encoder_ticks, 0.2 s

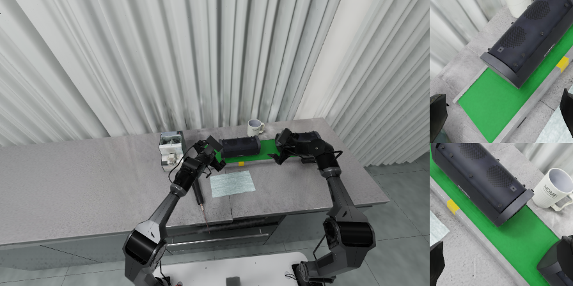R joints -10 95 -96 35 56 -68, 453 -253 221, 65 38 -66, 69 -65 31, 99. L joints -35 101 -101 4 37 19, 455 35 217, 73 -37 -58, -64 -67 -39, 99. Camera -41 48 827, 67 -3 -74, -8 -100 -3
1939,3134,952,2446,2688,1274,99,1652,3201,903,2090,2464,2263,99

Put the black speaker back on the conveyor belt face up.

done
